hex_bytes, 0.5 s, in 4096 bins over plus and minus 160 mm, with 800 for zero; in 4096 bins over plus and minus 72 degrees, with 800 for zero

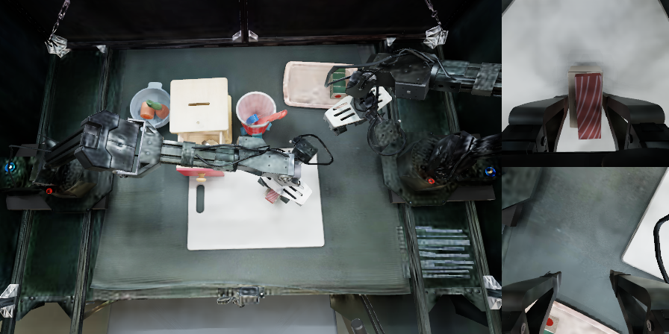R 238 690 283, 7 99 -15, -90 0 -43, 50. L 59 763 135, 1 100 -1, 78 -2 -63, 35. Camera 793, -1 97 25, 100 1 0

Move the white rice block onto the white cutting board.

80080080080080080034F7F780080A808802802392
